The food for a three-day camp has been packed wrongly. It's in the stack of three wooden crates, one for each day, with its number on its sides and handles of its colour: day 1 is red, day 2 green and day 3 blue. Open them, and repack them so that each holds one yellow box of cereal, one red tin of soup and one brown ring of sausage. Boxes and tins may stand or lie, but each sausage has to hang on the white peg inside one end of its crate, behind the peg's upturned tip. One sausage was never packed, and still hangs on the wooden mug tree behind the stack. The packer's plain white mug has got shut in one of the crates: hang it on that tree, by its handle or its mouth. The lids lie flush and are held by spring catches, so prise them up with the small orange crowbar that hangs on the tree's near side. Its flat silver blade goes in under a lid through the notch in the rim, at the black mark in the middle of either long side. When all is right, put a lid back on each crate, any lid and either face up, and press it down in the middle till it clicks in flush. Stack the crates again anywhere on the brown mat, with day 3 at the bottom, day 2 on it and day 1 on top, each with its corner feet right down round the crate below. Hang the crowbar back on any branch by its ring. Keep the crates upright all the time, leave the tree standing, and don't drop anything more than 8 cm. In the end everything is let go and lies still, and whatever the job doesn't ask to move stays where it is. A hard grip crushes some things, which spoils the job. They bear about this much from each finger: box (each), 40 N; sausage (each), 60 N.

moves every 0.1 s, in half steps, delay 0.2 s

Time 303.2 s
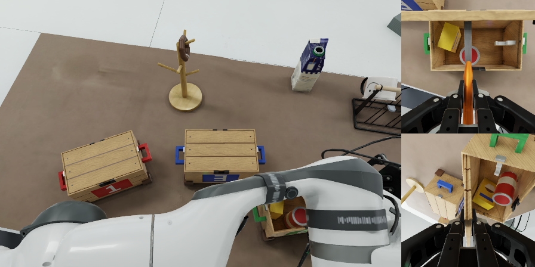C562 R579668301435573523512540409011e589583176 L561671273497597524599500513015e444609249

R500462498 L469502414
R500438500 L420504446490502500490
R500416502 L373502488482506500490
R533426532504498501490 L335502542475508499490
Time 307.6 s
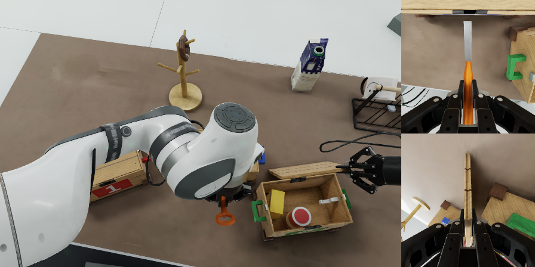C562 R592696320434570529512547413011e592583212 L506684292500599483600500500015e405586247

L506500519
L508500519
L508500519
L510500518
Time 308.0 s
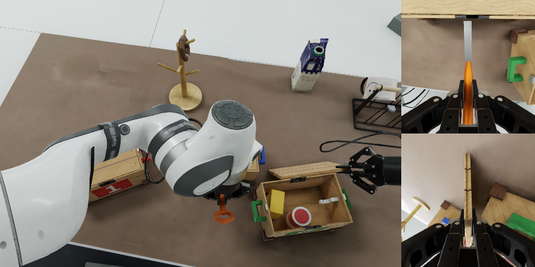C562 R592696320434570529512547413011e592583212 L505684293500599483600500500015e404586247

L509500517
L509500517
L511502514
L511502514
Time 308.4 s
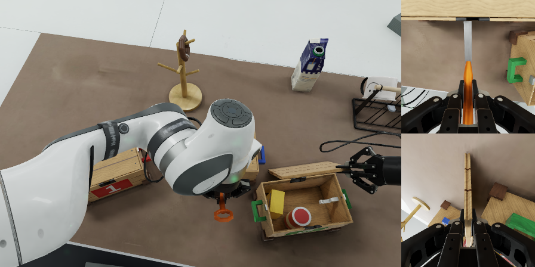C562 R592696320434570529512547413011e592583212 L505684294501599483600499500015e405586247

L509502515
L509502513
L507502513
L502502510
L497502505
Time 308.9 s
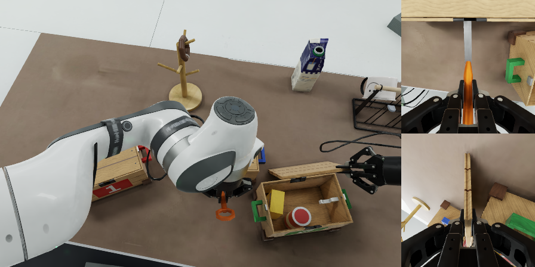C562 R592696320434570529512547413011e592583212 L506684295500598482600500500015e406586248

L494500499
L494498499
L494496499
L494496499
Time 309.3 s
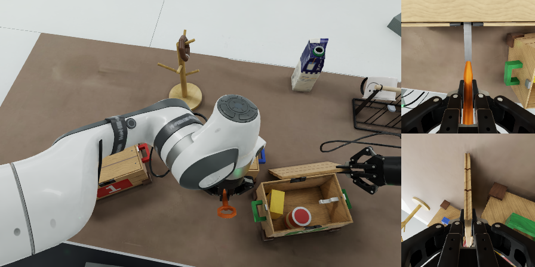C562 R592696320434570529511547412011e592583212 L507685296500598483600500499015e407587249

L494496499
L494496499
L496496499
L496496499
L496496499
R498500500500500500523 L496500499
R498500500500500500523 L496504501
R498500500500500500523 L496510501
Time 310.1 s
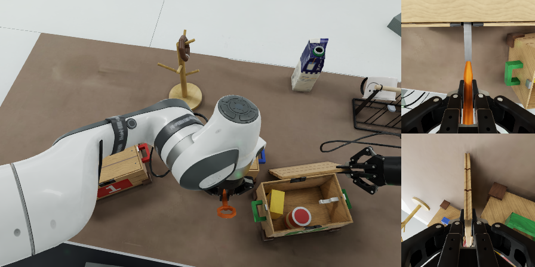C562 R592696320434570529511547412011e592583212 L507685296499599483600500499015e407587249

R498498502500500500511 L498514500
R509486496 L496518501
R521474492 L498520500
R540450484 L498520502
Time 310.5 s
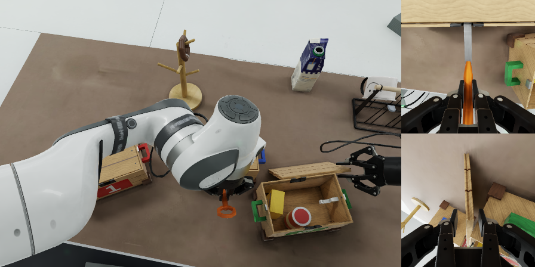C562 R592696319434570528511546412034e593583212 L507685296499599483600501499015e407587249

R555426479 L502520502
R507406493504506499500 L505522503504498499490
R453392507506510497500 L505526505510498500490
R390394521503512495500 L504528509516498499490
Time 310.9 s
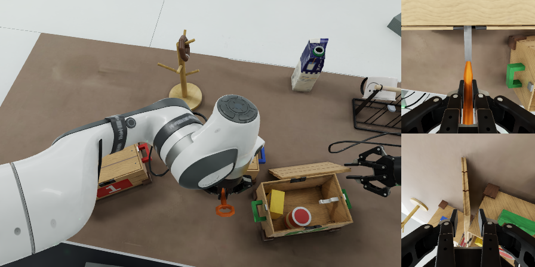C562 R598692318435571526512544411034e593583209 L506685297499599484600501499015e407587249

R353402529502514491500 L504528511520500498490
R339416529502514489500 L505524513518500499490
R340426527502516487500 L503518514516500497490
R346428526502516487500 L501514516512500498490
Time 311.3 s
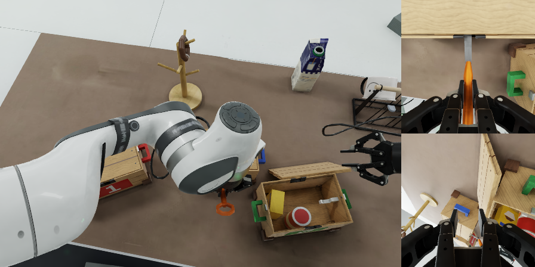C562 R585677322438572529508543410034e590581200 L506688300498600492600502499015e407587249

R352428527502516489500 L501514518509500496490
R357428528502516491500 L502516512516500497490
R362426533502516491500 L503520507522500496490
R390436532503512493500 L504524499528500497490
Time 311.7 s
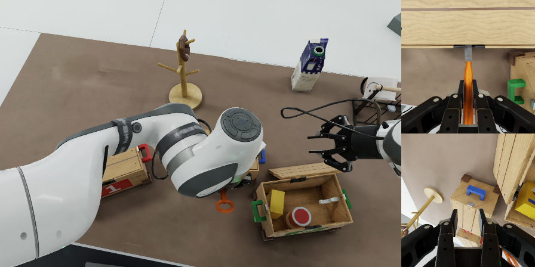C562 R560667328444577532504541409034e586581194 L506689303497600498600503499015e407587249

R416446529503510495500 L502526487534500495490
R455466521504506497500 L498528480536500497490
R481482516504504499500 L498530478538502495490
R494492513 L496532480536502495490
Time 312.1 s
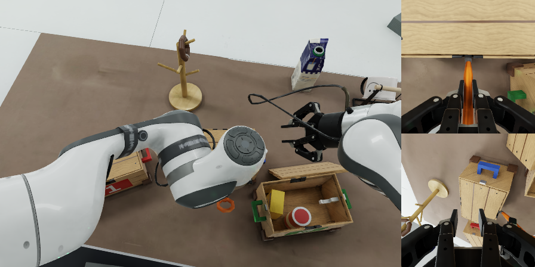C562 R543659331449579534501541409034e584581193 L507691306497599513600503500015e407586248

R498496511 L497534482534502495490
R498496511 L497528482522502496490
R498496511 L497524484509502496490
R496498509 L497502484495502497490
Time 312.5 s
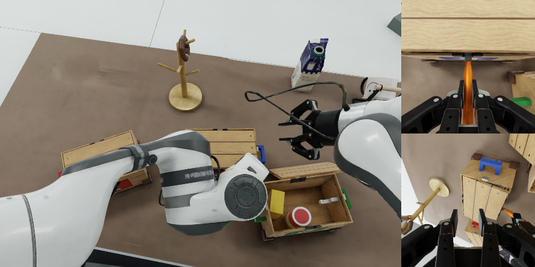C562 R542657331450579535501541409034e583581193 L507693305497594533600502501015e405586244

R495498507 L497480484487502496490
R497500505 L497462482481502498490
R498498502 L497444482479502498490
L494430489479502498490
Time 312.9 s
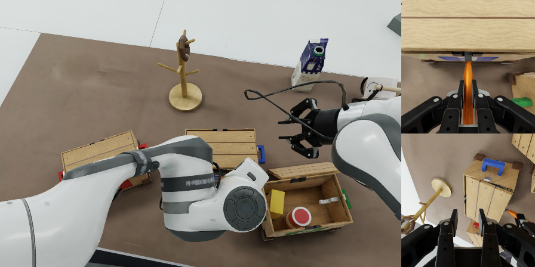C562 R542657332450579536500542409034e583581193 L507693305498594535600502501015e405585244

L493424493479502498490
L488430500483502497490
L485438507485502499490
L482450514489502498490
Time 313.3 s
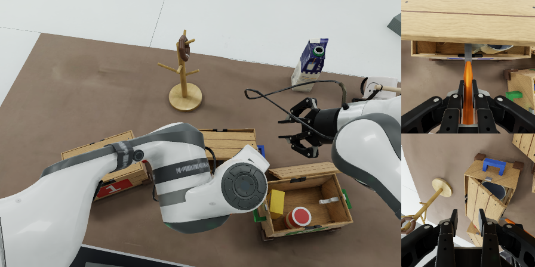C562 R542657333450579537500542409034e584581193 L505683305498596529600502501015e401584241

L483458518489502498490
L488468521489502498490
L492474520489504498490
L497484515489504498490
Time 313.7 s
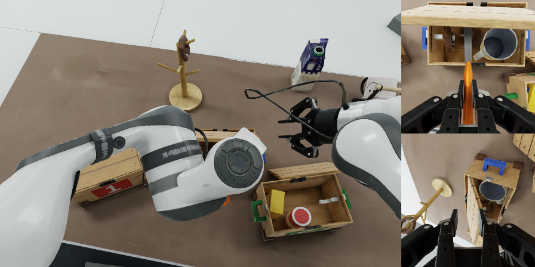C562 R542657333450579537500542409034e584581193 L502674310498596528600502501015e399584240

L503490507487504498490
L506498497487504498490
L508504490487504496490
L511508486487502496490
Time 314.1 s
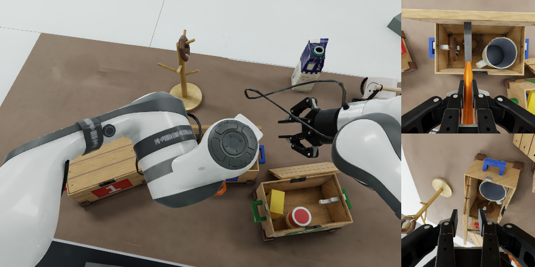C562 R542657333450579537500542409034e584581193 L500670315498596529600502501015e398584240

L511512484487502496490
L511512484489504498490
L511512484489504498490
L510510488489502498490
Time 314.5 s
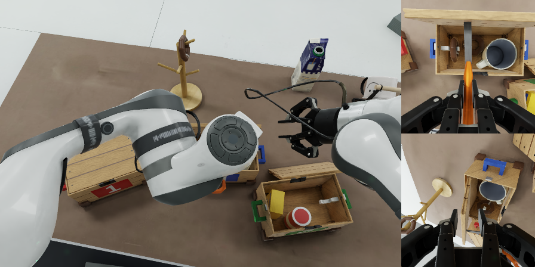C562 R542657333450579537500542409034e584581193 L500669315498596528600502501015e398584240

L509508492494502499490
L507506497
L508506498
L506504499
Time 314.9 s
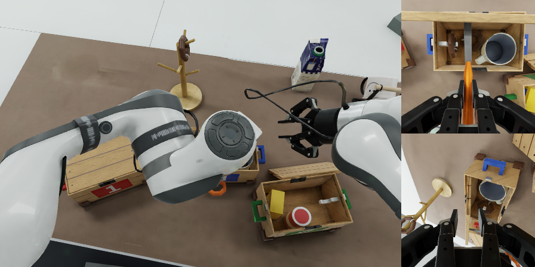C562 R542657333450579537500542409034e584581193 L501670314499597524600501500015e398584240

L504502501
hold
hold
hold
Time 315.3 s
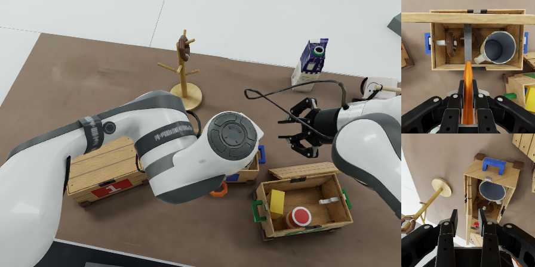C562 R542657332450579536500542409034e584581193 L502671313499597524600501499015e399584241

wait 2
R476506503498502500506
R454512505498504498506
R429520510496504499505
R416526516497504496500
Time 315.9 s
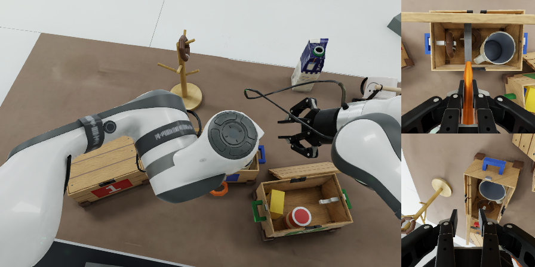C562 R541657332450579536500541409037e583581194 L502671314499597524600501499015e399584241

R426538527
R441548532
R460554534
R470552534
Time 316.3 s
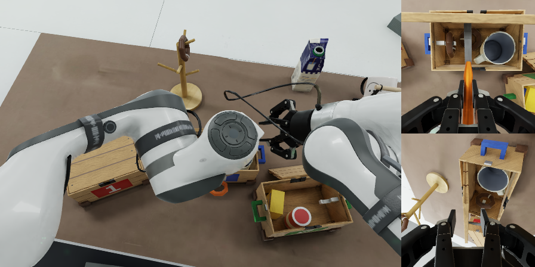C562 R529660333450580534498539408039e582581197 L502671314499597524600501499015e399584241

R481536528
R488518521
R492504514
R496496509
